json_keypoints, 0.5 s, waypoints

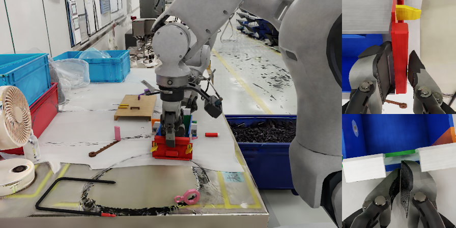R 405 -46 29, 22 67 -71, 95 -31 0, 0. L 433 125 57, 0 -1 -100, 14 99 -1, 14. Camera 447 791 400, -2 -93 -38, -100 2 0
{"right": {"points": [378.7, -126.8, 113.8, 395.9, -43.2, 28.9, 414.9, -49.4, 29.0]}, "left": {"points": [432.4, 126.9, 177.3, 435.2, 142.2, 57.1, 430.4, 108.6, 57.5]}}

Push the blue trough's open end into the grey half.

{"right": {"points": [379.8, -116.9, 113.2, 396.9, -33.4, 28.1, 415.9, -39.6, 28.2]}, "left": {"points": [432.6, 127.0, 177.1, 434.4, 135.4, 57.0, 431.6, 115.6, 57.3]}}
